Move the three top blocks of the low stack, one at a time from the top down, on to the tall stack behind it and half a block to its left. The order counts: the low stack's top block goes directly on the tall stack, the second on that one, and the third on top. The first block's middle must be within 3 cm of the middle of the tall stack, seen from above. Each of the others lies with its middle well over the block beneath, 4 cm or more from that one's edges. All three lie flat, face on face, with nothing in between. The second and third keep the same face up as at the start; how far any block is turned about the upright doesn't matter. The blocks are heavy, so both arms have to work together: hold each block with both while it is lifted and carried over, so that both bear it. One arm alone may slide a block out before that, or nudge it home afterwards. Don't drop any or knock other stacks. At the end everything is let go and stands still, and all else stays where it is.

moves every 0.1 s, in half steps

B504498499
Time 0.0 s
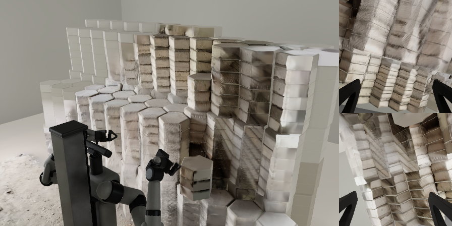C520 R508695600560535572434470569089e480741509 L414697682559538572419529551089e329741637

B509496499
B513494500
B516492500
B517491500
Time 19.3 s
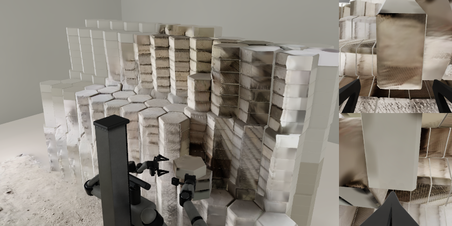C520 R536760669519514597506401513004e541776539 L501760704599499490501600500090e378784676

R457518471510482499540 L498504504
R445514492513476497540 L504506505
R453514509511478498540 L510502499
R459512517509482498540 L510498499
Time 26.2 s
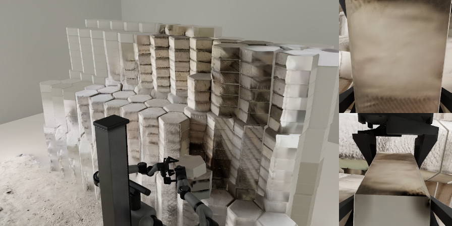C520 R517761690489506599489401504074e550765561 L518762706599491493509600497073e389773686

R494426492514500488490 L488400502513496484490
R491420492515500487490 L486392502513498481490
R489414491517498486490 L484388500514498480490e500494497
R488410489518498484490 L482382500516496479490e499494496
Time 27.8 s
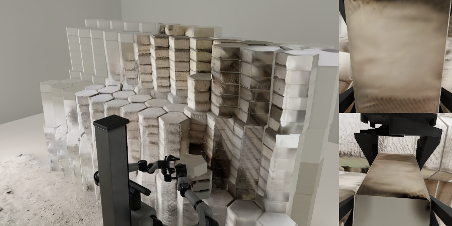C520 R518758691491509599491401508075e549763561 L520759707600496493504600497073e390772686

R489392483531498487490 L476358494525498476490
R490388482531498487490 L475354492525498476490
R487382479529498488490 L474348491522498476490
R486378478526498488490 L471346488522498476490
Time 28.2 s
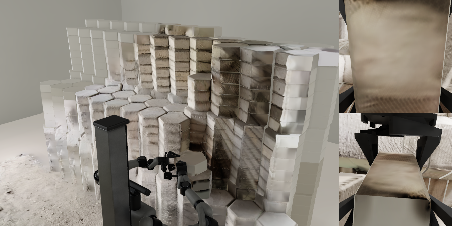C520 R518753691491504599493400503075e549763561 L520753706600498492503600501073e391770686

R485390479525498486490 L472360489518498474490
R482380476524498485490 L467350486516498473490
R479370473522498486490 L464340483515498474490
R481380474524498485490 L464350483516498473490
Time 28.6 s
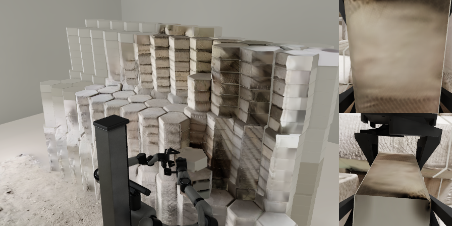C520 R518746690491504599494400503075e548761560 L520746706600499492501600501073e391767686

R477370470525498484490 L463340479518500472490
R479390473523498483490 L464360483516500473490
R478382471523498483490 L462352480516498473490
R476368468522498486490 L459338477515498474490
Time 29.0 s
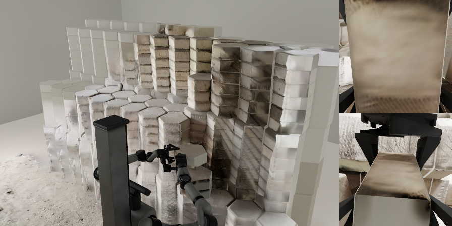C520 R517738689490503599493400502075e547758560 L519738705600499492501600502073e391765685

R477380470522500486490 L462350477515498474490
R474372467525500484490 L458342475517498470490
R478394471521500485490 L463364479514500473490
R477384470522498486490 L462356477515500474490
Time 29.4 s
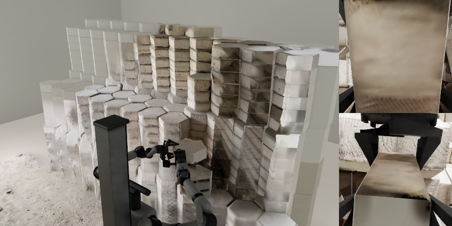C520 R516730688491502600493400502075e546755560 L518730704600498492502600503073e392762685

R473370465522498486490 L457342474515498474490
R473380465522498486490 L457352474514498473490
R470378462524498485490 L454348471515500471490
R472378464522498486490 L457348471514500473490
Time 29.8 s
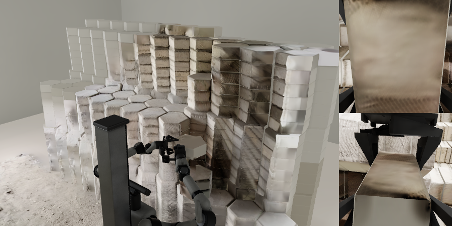C520 R515721687491502600493400501075e545753561 L517721703600498492502600503073e393759684

R473392465521498487490 L458364475514500473490
R473400465522498486490 L457372474514500473490
R473406465521498487490e487476490 L458378475512500474490
R474414467521498487490e488478489 L459386477512500474490
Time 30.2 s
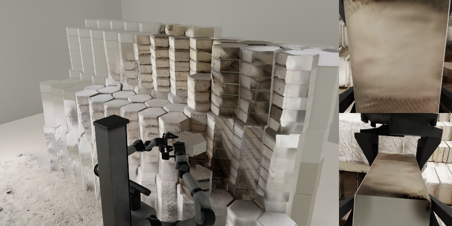C520 R515716687491502600493400502075e544750561 L516716702600498492502600503074e393757684

R474418467522498486490 L458388475514500473490
R474422467522498486490 L459394474514500473490
R476426468521498487490 L459396477512500474490
R476426468521498487490 L459396477512500474490
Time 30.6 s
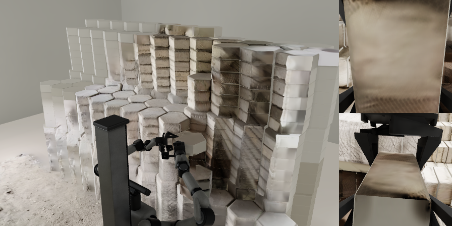C520 R515715686491502600492400501075e544749561 L516715702600498492502600504074e394757684

R476426468521498487490 L459396477514500473490
R477430470521498487490 L462406480512500474490
R479436473519498489490 L464412483509500477490
R482442476518498490490 L466416485507500478490
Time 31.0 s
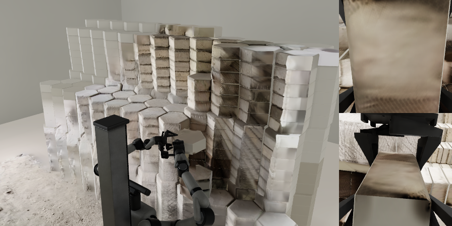C520 R514713685491500600490400499075e544749560 L515712701600496492504600506074e393756683

R485452479515498493490 L467426486506500479490
R487458482512498492490 L470432489506500479490
R487460482512498492490 L470434489504500480490
R489462483512498495490 L471436491504500480490
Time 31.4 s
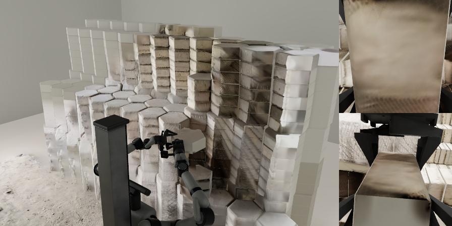C520 R513711685491498600489401497075e544749560 L515710700600495492506600508074e393756683

R489464483512498495490 L471438491506500482490
R489464483512498495490 L471438491504500483490
R489450483512498495490e497484497 L471424491504500483490e495484497
R489436483512498495490e497470497 L471410491504500483490e495470497
R490428485512498495490e500462497 L472402492506500482490e495462497
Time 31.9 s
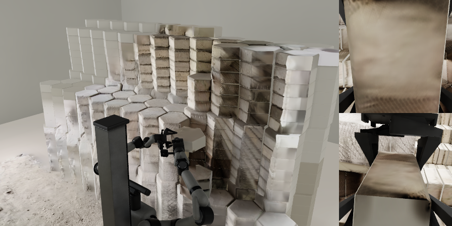C520 R513709685491498600489401497075e543747560 L515708700600495492506600508074e394754683

R490426485512498495490e506458498 L474400491506500482490e493460501
R492426488510498497490e506450498 L476402494501500483490e493456504
R492424488509498498490e506448498 L476400494501500483490e493454501
R491424487509498498490e506450498 L475400492501500483490e493454501
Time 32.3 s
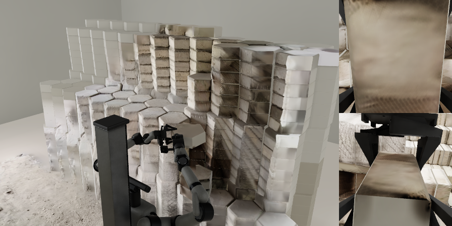C520 R513701684491497600488401496075e542740560 L514700700599494492506599509074e394747682

R494424487509498498490e507448499 L475398492503500485490e491452502
R491438487510498497490e509462498 L475412492503500485490e493466504
R494436487510500497490e509458498 L475412492501500483490e491464505
R494436487509500498490e510456499 L476410494501500483490e491460505
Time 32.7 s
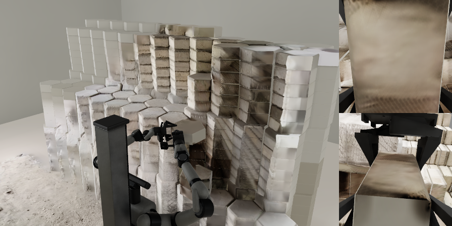C520 R513696684491497600488401496075e542735560 L514695700600494492506599509074e394741682

R494430487509500498490e509450498 L476404494501500483490e491454505
R494424487510498497490e506446498 L476400494501500483490e493452504
R492426488510498497490e509448498 L475400492503500482490e493454504
R494438487509498498490e509460498 L476414494503500485490e493466504
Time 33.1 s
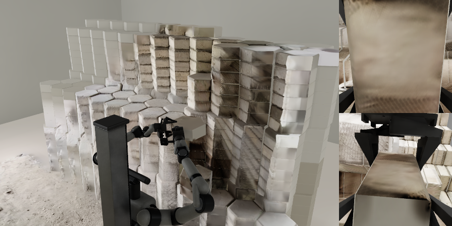C520 R513689684491497600488401496075e542728560 L514688700599494492507599509074e394735682

R494438487509500498490e509460498 L476414494503500485490e491464502
R492436488509500498490e506458498 L475412492501500483490e491462502
R492430488509500498490e506452498 L476406494501500483490e491456502
R492428488510498497490e506450498 L475402492503500482490e491456502
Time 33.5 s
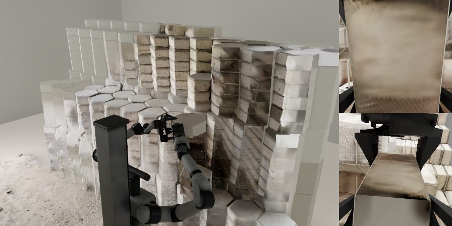C520 R513685684491497600488401496075e542724560 L514684700599494492506599509074e394730682

R494424487510498497490e507448499 L475400492501500483490e493452504
R492424488510498497490e506448498 L475398492503500485490e491452502
R492426488509498498490e506448498 L475400492503500485490e493454504
R494424487509500498490e509446498 L476400494501500483490e493452504
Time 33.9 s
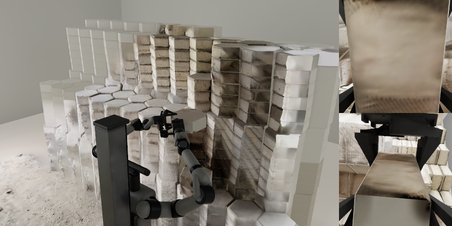C520 R513677684491497600488401496075e542716560 L514675700600494492506599509074e394722683

R494426487509500498490e506448498 L476402494501500483490e491450502
R492426488509500498490e506448498 L476402494501500483490e493452501
R492428488509498498490e506450498 L475402492501500483490e491456502
R494424487509498498490e506448498 L476400494501500483490e493454504
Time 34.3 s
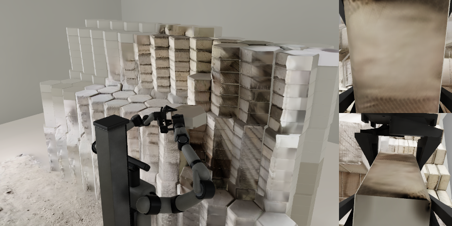C520 R513670684491498600488401496075e542709560 L514669700600494492506599509074e394715682

R492424488510498497490e509448498 L475400492504500483490e493452504
R492436488510498497490e509460498 L475412492503500485490e491464505
R494436487510500497490e509460498 L475412492503500485490e493464504
R492436488509500498490e506458498 L475412492501500483490e493464504
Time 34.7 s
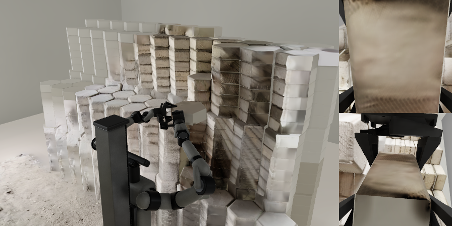C520 R513664684491497600488401496075e543703560 L514663700599494492507599509074e394710683

R492430488509500498490e506450498 L476406494501500483490e491456502
R494428487509500498490e506448498 L476404494503500485490e493454504
R495426488509498498490e509446498 L476400494503500485490e493450504
R494426487509498498490e507448499 L476400494503500485490e491450502
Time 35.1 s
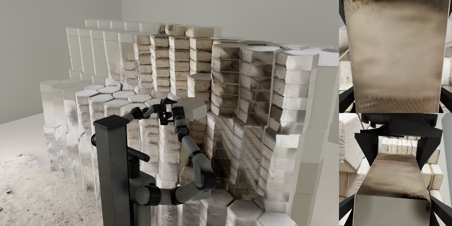C520 R513657684491497600488401496075e543696560 L514656700599494492507599509074e394703683

R492424488510498497490e506448498 L475400492503500485490e493452501
R492428488509500498490e506450498 L475402492501500483490e491454502
R495426488509500498490e506448498 L476402494501500483490e491452502
R495426488509498498490e509448498 L476402494501500483490e493454504
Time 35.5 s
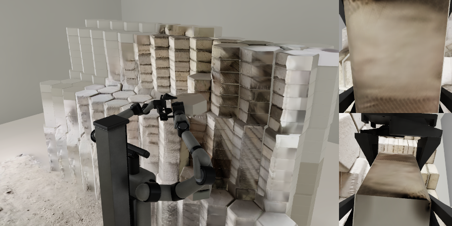C520 R513651684491497600488401496075e542691560 L514650700599494492506599509074e394697682

R495438488509498498490e509460498 L476414494501500483490e491466505
R494438487509500498490e509460498 L476414494503500485490e493466504
R494436487510500497490e509458498 L475412492503500485490e493462504
R495428488509500498490e506450498 L476404494501500483490e491454502
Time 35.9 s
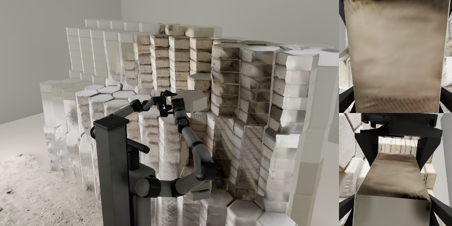C520 R513645684491497600488401496075e542684560 L514644700599494492506599509074e394691683

R494426487510498497490e506450498 L475402492501500483490e491454502
R495424488509498498490e509446498 L476400494501500483490e493452504
R494426487509498498490e507448499 L476402494501500483490e491452502
R494426487509500498490e509450498 L475402492503500485490e493454504
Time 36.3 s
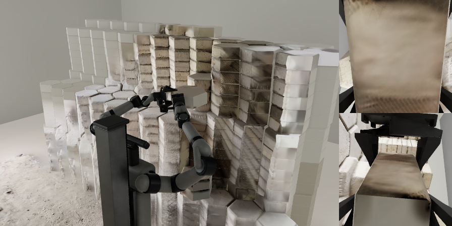C520 R513638684490497600488401496075e542677560 L514637700600494492506599509074e394684682

R494438487509500498490e509460498 L475414492501500483490e493466504
R494438487510500497490e506460498 L476414494501500483490e491466502
R495438488509500498490e506458498 L476412494503500485490e491462502
R495430488509498498490e509452498 L476406494503500485490e493456504
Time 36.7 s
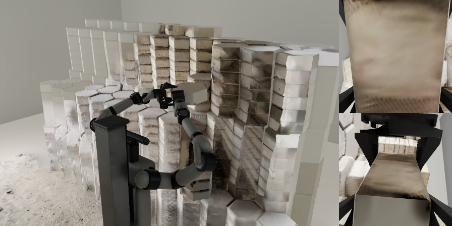C520 R513633684491498600488401496075e542672560 L514632700599494492506599508074e394679682

R495438488509498498490e510460499 L476414494504500483490e491466505
R494438487510498497490e509460498 L475414492504500483490e493464504
R494436487509500498490e509458498 L476412494501500483490e491462502
R494430487509500498490e506452498 L475406492501500483490e491456502
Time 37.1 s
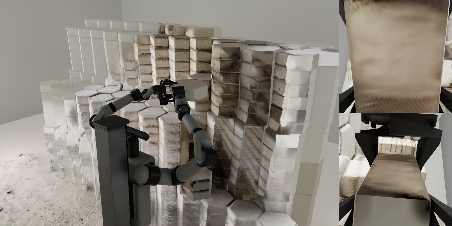C520 R513628684491497600488401496075e543666560 L514627700599494492506599509074e394673683

R494426487509500498490e506448498 L475402492501500483490e491454502
R494424487509500498490e507446499 L476400494501500483490e493452504
R495424488509500498490e507448499 L476400494503500485490e493452504
R495426488509498498490e506448498 L476402494503500485490e493452501
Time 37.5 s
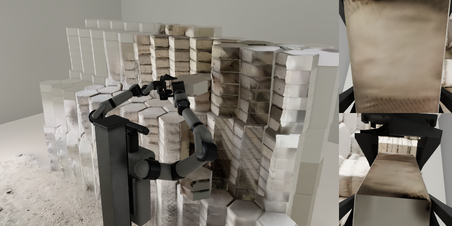C520 R513620684491497600488401496075e543659560 L514619700599494492507599509074e394666683

R495428488509498498490e506450498 L476404494503500485490e493454501
R495426488509498498490e506446498 L476402494503500485490e491452502
R495426488509500498490e506448498 L476402494503500485490e493452501
R494428487509500498490e506450498 L476402494503500485490e491454502
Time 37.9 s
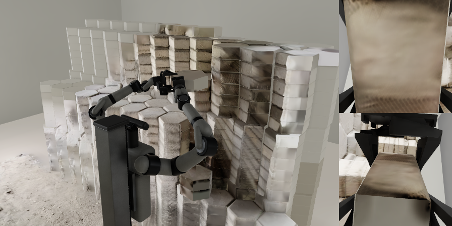C520 R513614684491497600488401496075e542653560 L514613700599494492507599509074e394660682

R495438488509500498490e509460498 L475412492503500485490e493464504
R495450488509500498490e506474498 L476426494503498485490e491478502
R495464488509498498490e506486498 L476440494503498485490e493490501
R495468488509498498490e506490498 L476444494503498485490e493494501
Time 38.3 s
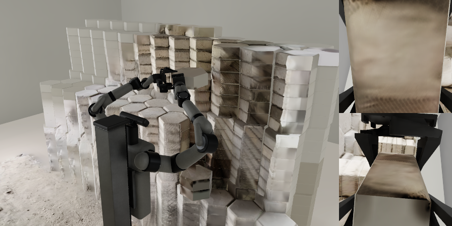C520 R513610684491497600488401496075e543649560 L514609700599494492507599509074e394656683

R495470488509500498490e506490498 L476446494503500485490e493494501
R495470488509500498490e506490498 L476444494503500485490e493494501
R495470488509500498490 L476444494503500485490
R495468488509500498490 L476444494503500485490
R495470488509500498490 L476444494503500485490
R495470488509500498490 L476446494503500485490
R495470488509500498490 L476446494503500485490
R495470488509500498490 L476446494503500485490
R495470488509500498490 L476446494503500485490
R495470488509500498490 L478446495503500485490
R495456488509500498490e499480498 L478434495503500485490e496482498
R497444490509500498490e499468498 L479422494501500486490e496468498
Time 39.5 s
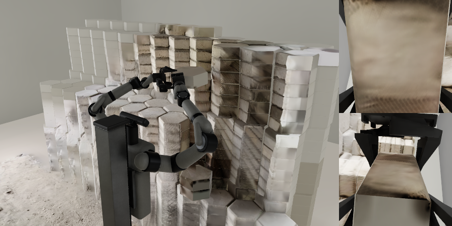C520 R512608684491496599487401495075e542648560 L514607699599493492508599510074e394655682

R498438491507498499490e502458499 L482416497500498487490e496458498
R499438493e507454499 L483418499500500487490e494456502
R502440496e508448501 L484422500498500488490e494454505
R502440496e507450499 L484422500498500488490e494454505
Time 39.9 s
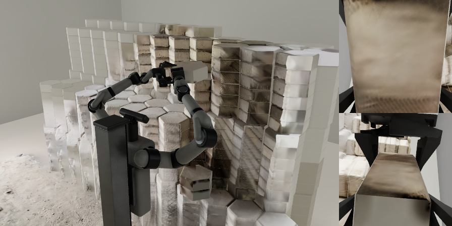C520 R512601683490495599486401494075e541642560 L513599699599492492509599511074e394648682

R500442494e508450501 L484422500498500488490e494454505
R502440496e510448499 L484422500498500488490e494452505
R502440496e507448499 L484422500498500488490e494452505
R500442494e510450499 L484422500498500488490e494454505
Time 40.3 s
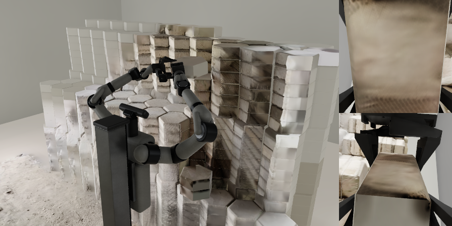C520 R512595683490495599486401494075e541636560 L513593699599492492509599511074e394643681

R503442495e510448499 L486422502497500490490e495452507
R503442495e510448499 L486424502497500490490e494452505
R502442496e507450499 L486424502497500490490e495454504
R502444496e508452501 L486424502498500488490e494456505
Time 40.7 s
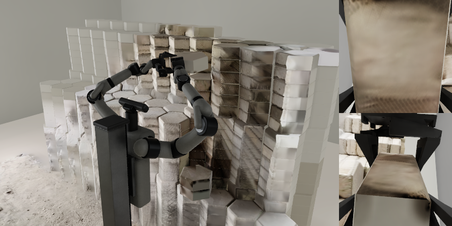C520 R512587683490495599486401494075e541628560 L513585699599492492509599511074e394635682

R503442497e508448501 L486424502497500490490e494454505
R502454496e507460499 L484436500498500488490e493464504
R502468496e508476501 L484450500499500490490e494480505
R505480496e511486501 L486460502499500490490e495490507
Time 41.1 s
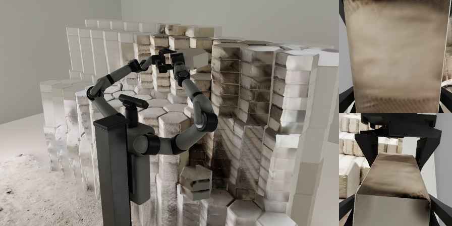C520 R511582683490495599486401493075e541624559 L513581699599491492509599511074e394630681

R506484498e511488501 L487464503498500491490e494492508
R506484498e508488501 L487466503498500491490e494490505
R503486497e506492500 L486468502497500490490e494494502
R503488497 L486470502497500490490
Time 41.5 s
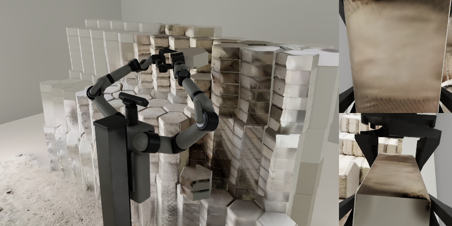C520 R511581683490495599486401493075e542623560 L513580699599491492509599511074e394630682

R503490497 L486470502498500491490
R503490497 L486472502498500491490
R503490497 L488472502498500491490
R504490499 L488474502498500491490
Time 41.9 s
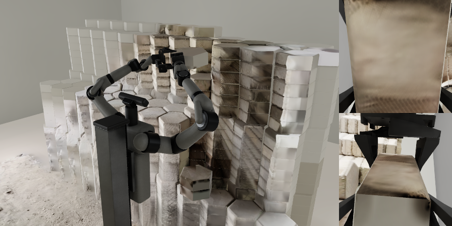C520 R511581683489494599486401492075e542623560 L513580699599491492510599511074e394630682

R504492499 L488474502498500491490
R504492499 L488474502498500491490
R504492499 L488474502498500491490
R498506520498500501490 L480488523496496493490
R490518540497496503490 L471504543496494495490
R486530554495494504490 L467514557493494498490
R490536556493496504490 L470524560492494499490
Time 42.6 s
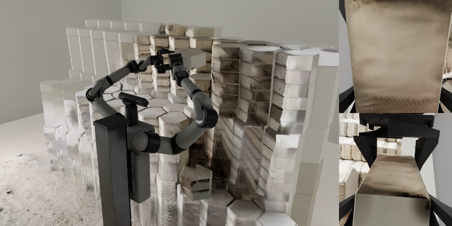C520 R508584689487494599487401492075e541621564 L510583705599490494510599510074e392633683

R493536556493496504490 L470524557492494499490
R490532553493496504490 L469518556493494498490
R489530552495496504490 L468514554496494498490
R489530552495494504490 L469514553496494498490
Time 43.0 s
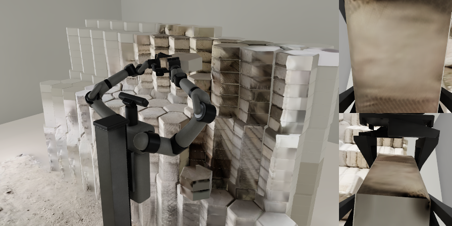C520 R505590698484496599489401494075e541618571 L506589714600492498508599508074e390638684

R490530553494494502490 L469514553496494498490
R490530553493496504490 L469516553493494498490
R491530550495496504490 L469516553494494500490
R492528549495496504490 L471512549496494498490
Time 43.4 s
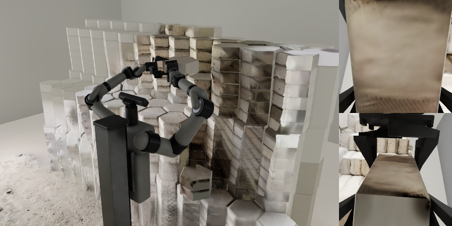C520 R501597708480498598491400497075e539616580 L502596724600494502506600505074e389642684

R500516531 L479500531497496497490
R501512526496498501490 L480496525497496497490
R501508523 L481492524
R500510524498498501490 L480492525499496496490
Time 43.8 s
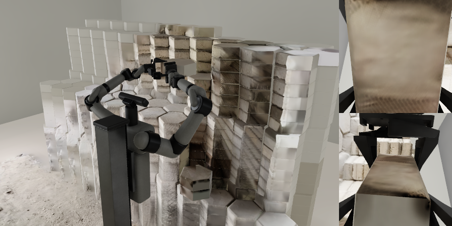C520 R499601715476500597492400498075e538615587 L498601731600495505505600504074e388644684

R504508517 L486492517
R507506515 L487490516
R508502512498500501490 L488484513499498496490
R508500512 L488482513
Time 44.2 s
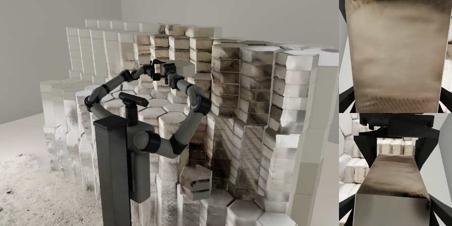C520 R497604718475500597493400499075e537615590 L497603734600496507504600503074e388645684

R508500512 L489482512
R508500509498502501490 L489482509499498496490
R509500508 L491482511
R511500509497500503490 L491482511
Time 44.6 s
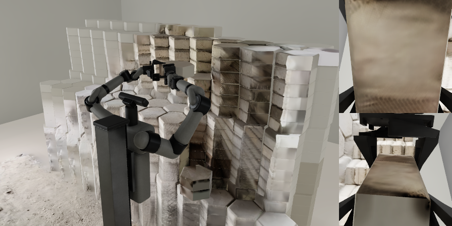C520 R497605719475501597493400499075e537615592 L496604736600496507504600503074e388645684

R512498508 L491480508
R513496502 L495478504
R514494498 L496476501
R514492498 L496474498
R514492498 L496474498
R514492498 L496474498
R514492498 L496474498
R514492498 L496474498
R514492498 L496474498 B505500500
R514492498 L496474498 B510500500
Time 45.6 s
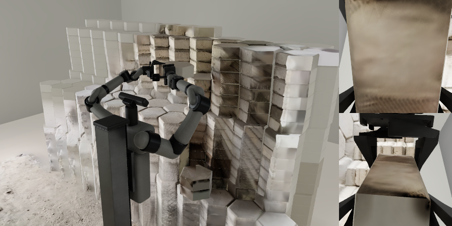C520 R496605721474501596493400499075e537616593 L496605737600496508503600502074e389645685

R514492498 L496474498 B515500500
R514492498 L496474498 B518501500
R514492498 L496474498 B519500500
R514492498 L496474498 B519500500
